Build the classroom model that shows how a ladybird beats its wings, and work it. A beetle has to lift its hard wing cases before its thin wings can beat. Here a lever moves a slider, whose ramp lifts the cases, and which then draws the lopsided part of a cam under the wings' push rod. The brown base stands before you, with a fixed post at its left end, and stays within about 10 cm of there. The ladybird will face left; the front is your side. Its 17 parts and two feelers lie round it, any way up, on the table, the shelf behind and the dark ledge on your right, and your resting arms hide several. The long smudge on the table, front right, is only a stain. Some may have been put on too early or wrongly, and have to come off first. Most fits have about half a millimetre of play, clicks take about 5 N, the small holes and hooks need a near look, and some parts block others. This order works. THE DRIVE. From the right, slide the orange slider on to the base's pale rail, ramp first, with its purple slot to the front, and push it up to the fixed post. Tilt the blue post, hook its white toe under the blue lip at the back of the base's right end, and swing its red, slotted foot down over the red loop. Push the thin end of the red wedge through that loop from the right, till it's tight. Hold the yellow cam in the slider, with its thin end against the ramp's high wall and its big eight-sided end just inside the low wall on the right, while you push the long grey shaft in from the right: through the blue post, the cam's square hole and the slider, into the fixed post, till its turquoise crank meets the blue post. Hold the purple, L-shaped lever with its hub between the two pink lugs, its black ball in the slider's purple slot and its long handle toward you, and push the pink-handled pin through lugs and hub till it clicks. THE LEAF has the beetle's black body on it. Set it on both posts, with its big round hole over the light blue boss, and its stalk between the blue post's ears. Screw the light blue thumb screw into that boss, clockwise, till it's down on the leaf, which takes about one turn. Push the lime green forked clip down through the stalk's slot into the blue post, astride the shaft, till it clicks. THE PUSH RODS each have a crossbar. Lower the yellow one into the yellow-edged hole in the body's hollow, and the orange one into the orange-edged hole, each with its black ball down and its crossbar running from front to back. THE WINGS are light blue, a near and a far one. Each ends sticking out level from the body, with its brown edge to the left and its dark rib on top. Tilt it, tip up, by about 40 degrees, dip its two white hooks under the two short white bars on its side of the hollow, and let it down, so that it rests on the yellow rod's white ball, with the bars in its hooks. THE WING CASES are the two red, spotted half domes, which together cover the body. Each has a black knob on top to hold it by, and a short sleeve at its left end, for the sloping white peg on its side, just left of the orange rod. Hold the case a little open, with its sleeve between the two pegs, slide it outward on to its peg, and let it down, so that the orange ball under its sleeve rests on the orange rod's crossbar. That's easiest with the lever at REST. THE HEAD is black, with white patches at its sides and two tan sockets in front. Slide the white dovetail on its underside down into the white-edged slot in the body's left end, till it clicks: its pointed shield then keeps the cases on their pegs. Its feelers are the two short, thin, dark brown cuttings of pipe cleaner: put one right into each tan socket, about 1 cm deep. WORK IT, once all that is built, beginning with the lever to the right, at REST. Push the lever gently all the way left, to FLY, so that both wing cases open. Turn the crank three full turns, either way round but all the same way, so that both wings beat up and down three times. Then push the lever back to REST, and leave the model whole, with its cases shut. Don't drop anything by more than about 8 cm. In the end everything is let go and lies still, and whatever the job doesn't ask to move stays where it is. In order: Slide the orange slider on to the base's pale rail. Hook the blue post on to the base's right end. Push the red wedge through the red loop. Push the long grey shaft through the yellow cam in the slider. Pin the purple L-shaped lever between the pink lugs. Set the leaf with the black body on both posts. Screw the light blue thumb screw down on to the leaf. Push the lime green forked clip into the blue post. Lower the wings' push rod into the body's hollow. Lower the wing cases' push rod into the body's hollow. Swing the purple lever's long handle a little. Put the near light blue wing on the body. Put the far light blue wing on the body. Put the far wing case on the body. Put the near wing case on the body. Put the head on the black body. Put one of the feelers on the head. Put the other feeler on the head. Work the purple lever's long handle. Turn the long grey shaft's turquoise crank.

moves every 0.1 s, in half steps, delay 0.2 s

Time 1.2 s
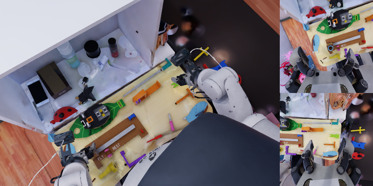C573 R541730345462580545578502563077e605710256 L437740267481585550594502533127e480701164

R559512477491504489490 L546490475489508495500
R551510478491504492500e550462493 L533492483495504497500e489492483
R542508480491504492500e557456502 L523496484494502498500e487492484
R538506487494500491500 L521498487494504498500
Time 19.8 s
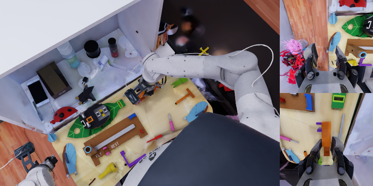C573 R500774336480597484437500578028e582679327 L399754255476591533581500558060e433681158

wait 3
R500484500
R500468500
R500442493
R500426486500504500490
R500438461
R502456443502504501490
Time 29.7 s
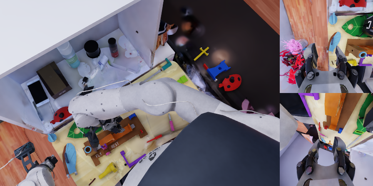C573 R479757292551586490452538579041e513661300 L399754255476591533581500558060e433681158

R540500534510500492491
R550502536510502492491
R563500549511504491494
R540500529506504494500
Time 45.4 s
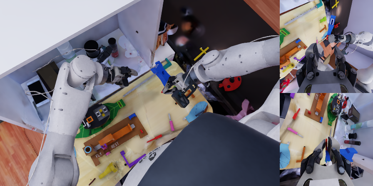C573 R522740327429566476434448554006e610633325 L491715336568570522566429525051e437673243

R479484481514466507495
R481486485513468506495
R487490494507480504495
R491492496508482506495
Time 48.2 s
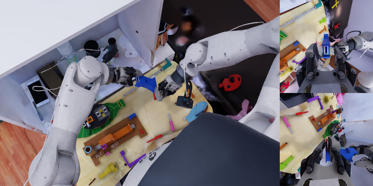C573 R514733317440564452426432501006e597628330 L496720338568570522566429524051e438671246

L513512502
L513514502
L510512499
L506506499
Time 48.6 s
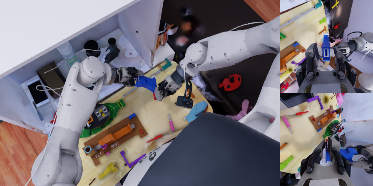C573 R514733317440564452426432501006e597628330 L497722339568570522566429524051e439672247

L503504499
L503502499498500499460
L503502499498500499460
L504502498500500500461
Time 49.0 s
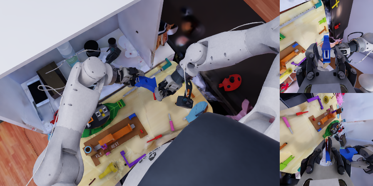C573 R514733317440564452426432501006e597628330 L498723339568570522566429524045e440672247

L503500499500500500475
L503500499500500500474
L503500499500500500474
hold
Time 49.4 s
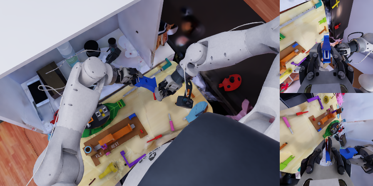C573 R515733317440565452426432501006e597628330 L498723339568570522566429524026e440672247

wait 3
R500500500500500500514
R500500500500500500513
R512486511500500500511
R527474521
R537468527
R538466530
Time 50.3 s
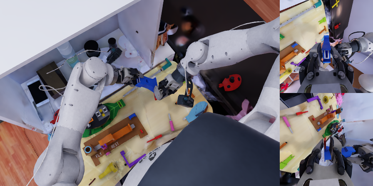C573 R516731319440564452427432501018e598627329 L499724338568570522566429524026e441672247

R523480520
R509496508
R506502499
R506502499
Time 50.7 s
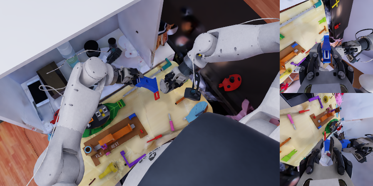C573 R520725323440564453427432501018e603624326 L499724338568570522566429524026e441672247

R504502498
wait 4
Le486474507
Le474448514
L491508499498502506490e473434518
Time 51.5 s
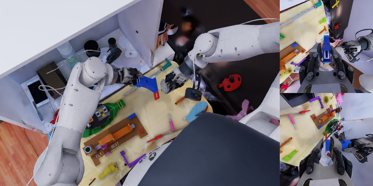C573 R521725323440565453426432501018e603624326 L499723339568570522565428524026e440671247

L491508499e478428522
L484506506503498507490e483420522
L474504509504498508490e486412524
L473506508503496507490e498406528
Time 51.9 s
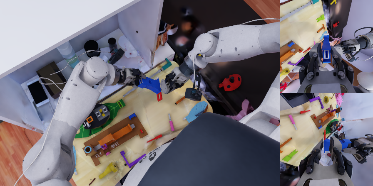C573 R521725323440565453426432501018e603624326 L502723337570569519564427524026e437662250

L477506509501494506490e509400533
L480502508501494503490e523390537
L480502508501494503490e534388539
L471504512501492503490
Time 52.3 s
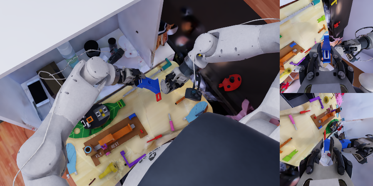C573 R521725323440565453426432501018e603624326 L501723337569570519566428522026e436653253

L463502516502490504490e525420524
L469498518502490501490e522428522
L469498518502490504490
L459500521504488505490
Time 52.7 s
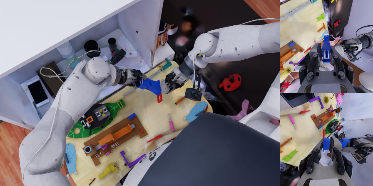C573 R521725323440565453426432501018e603624326 L503724336570569517566428522026e438646256

L462496520503488502490e506464506
L466496518502488501490e506464506
L465496520503488502490
L466494523503488502490
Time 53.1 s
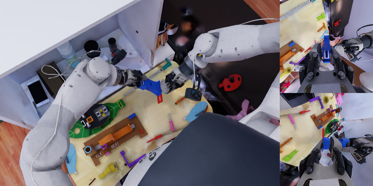C573 R521725323440565453426432501018e603624326 L503724336569570517567429522026e440643257

L466494523503488502490
L472498513500490500490
L482502505498492499490
L491500503
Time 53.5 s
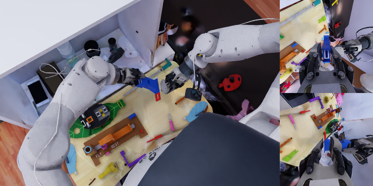C573 R521725323440565453426432501018e603624326 L500723338568571520567429522026e440640258

L496500502
hold
hold
hold
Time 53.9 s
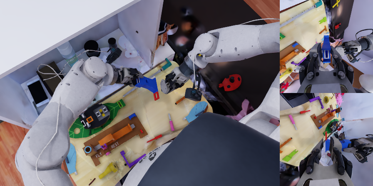C573 R521725323440565453426432501018e603624326 L498724338567571521567429524026e440639258

hold
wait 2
L496516485496500507490
L491530470491498513490
L488544453484496520490
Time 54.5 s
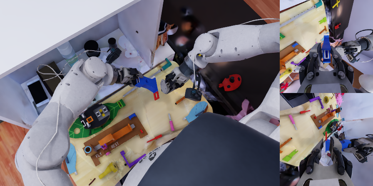C573 R521725323440565453426432501018e603624326 L498724338567571521567430525026e440639258

L483548446481494525490
L490530464489498517490
L491528463489498517490
L485540454484494523490
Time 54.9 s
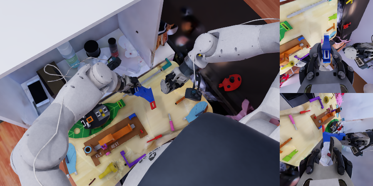C573 R521725323440565453426432501018e603624326 L496732330556581516575442533026e440636258

L493530459486498517490
L492532461486498517490
L487542455483494525490
L494530462487498516490
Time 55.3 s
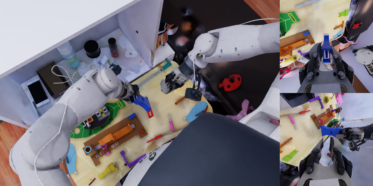C573 R521725323440565453426432501018e603624326 L494739323544589509580456540026e441634258

L495530465487498516490
L485542461483494525490
L491550456479496527490
L494550462479496527490
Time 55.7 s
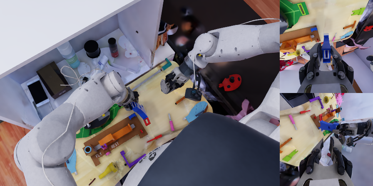C573 R521725323440565453426432501018e603624326 L491746315531595501584473547026e444634260

L494532479489496517490
L498530489492496512490e514536504
L494536491490496515490e518544505
L507536490489496512490
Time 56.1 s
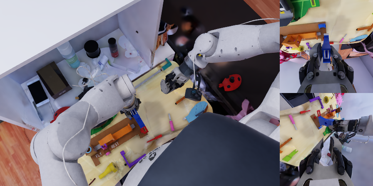C573 R521725323440565453426432501018e603624326 L489754309515598491585491551026e452637263

L508524496493498507490
L498520499
L496520499
L498518499
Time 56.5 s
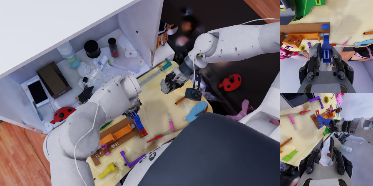C573 R521725323440565453426432501018e603624326 L489760307508599486585500553026e456644264

L501516498
L501516498e493522496
L499518497e492524494
L504514498
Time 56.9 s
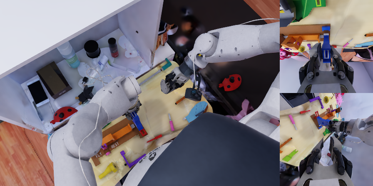C573 R521725323440565453426432501018e603624326 L489763308507599486585501553026e457647264

L501508498
hold
hold
hold
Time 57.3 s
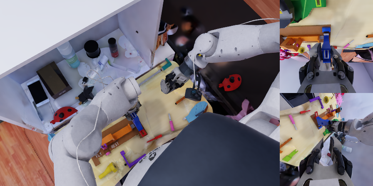C573 R521725323440565453426432501018e603624326 L489765307508599485585501553026e456650263

L499510502
L499518504
L499516502501500498490
L498508503
L494504506
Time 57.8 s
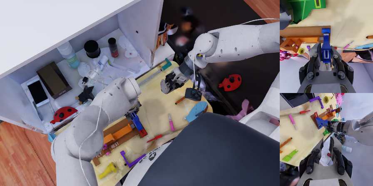C573 R521725323440565453426432501018e603624326 L489767308508599486585501553026e457651263

L492502509
L494502508
L493502510503500502490e493512496
L492502512e492512494
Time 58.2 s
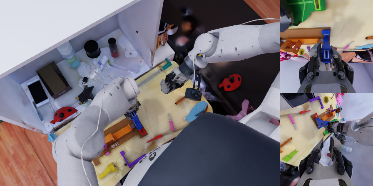C573 R521725323440565453426432501018e603624326 L488767309509599486585500553026e457653263

L493500510
L493500507
L494500506
L494500506
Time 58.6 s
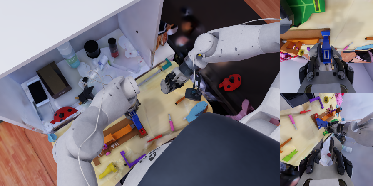C573 R521725323440565453426432501018e603624326 L488768310508599487585500553026e457654262

L494500506
L492500504
L493500503
L496500502
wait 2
L503500495510500507490
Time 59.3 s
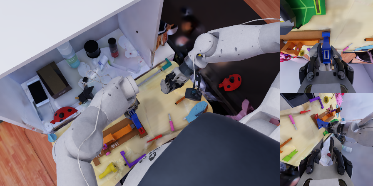C573 R521725323440565453426432501018e603624326 L487768311508599488585500553026e456654262

L506500492521498512490
L513500480524500514490
L517500475524502514490
L519502472521502512490
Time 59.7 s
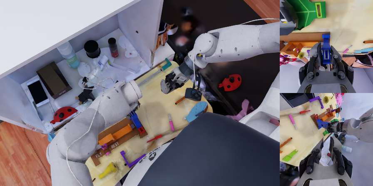C573 R521725323440565453426432501018e603624326 L487767311501600499584500554027e452653261

L519504472516500508490
L517504475512500508490e502496501
L516506477510500507490e510490507
L516506477510504507490
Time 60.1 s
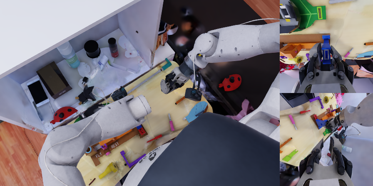C573 R521725323440565453426432501018e603624326 L488767309491598515584499554027e447654259

L518508476511502505490
L516508477508500506490
L512506482e513494506
L510506485e513486509
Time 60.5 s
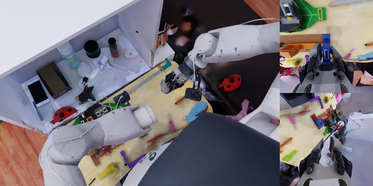C573 R521725323440565453426432501018e603624326 L489767307485596525584499554026e448654259

L508506488
L509506487
L509506487
L508506488
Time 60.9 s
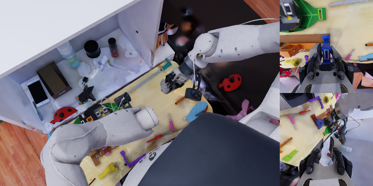C573 R521725323440565453426432501018e603624326 L490767306484595527584499554026e449653260

L508506488
L509506487
L509506487
L508506488
L508506488
L509506487
L509506487
L506504492
L502502497498500499490
L501502498
L502502497500500500514e510488507
L502502497500500500514e510488507
L502502497500500500512
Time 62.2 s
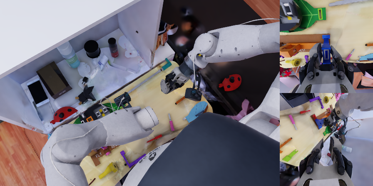C573 R521725323440565453426432501018e603624326 L490767306484595526584499554027e449653260

L505500496
L505500496
L505500496
L504500498
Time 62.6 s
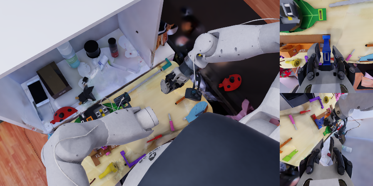C573 R521725323440565453426432501018e603624326 L489768306484595527584499554039e450652261

hold
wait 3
R502518487496506495500 L503484495
R504536476492514490500 L507466490
R510548461488522485500 L502448487
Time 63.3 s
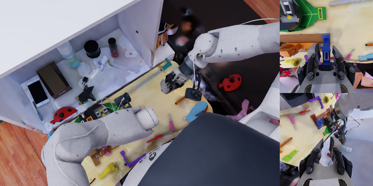C573 R521726323440565453426433502018e603624326 L490767306484595526584499554039e450651261

R513552456488528482500 L501440484e493440507
R513546456487526484500 L474452478503500502500e488434504
R511542459488522485500 L445464478507500507500
R509536468489518488500 L436478474503498507500
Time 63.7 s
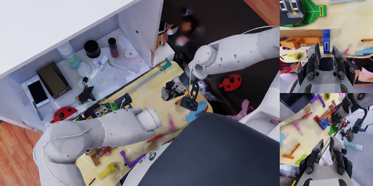C573 R522735317439568459421441519018e604627327 L491758302485595526584498555039e447644261

R511534466491516489500 L437488475502498504500
R508534470492518487500 L429496477e477460487
R509534465489520488500 L422498472502498504500e480458487
R508536467491520489520 L419498474503498507500
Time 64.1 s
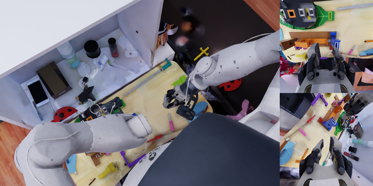C573 R524743311440571463420450534018e604631328 L480754297482594529583499555039e441636258

R509536465491518489520 L421502474504498505500
R508534467489518488513 L423502475
R507534468489520488500 L421504474501498503500
R507534468491520489500 L421504474501496506500
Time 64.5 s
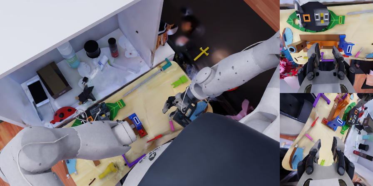C573 R526750305442574467422460548036e604635328 L466754293480593531583499556039e435630255

R508534467491518489500 L424504473501496506500
R507536468490520486500 L426502474
R504536469490522486500 L421500474502498504500
R504530469491518489500e496534502 L427500475
